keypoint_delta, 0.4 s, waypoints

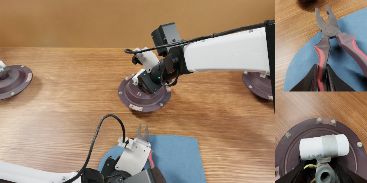R 18 443 440, -42 79 44, 69 -3 72, 39. L -29 494 193, 10 68 73, 92 22 -34, 15. Camera 531, -1 74 67, 100 1 0

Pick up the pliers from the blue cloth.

R500500497508500506492500490 L498500500483497507513502498
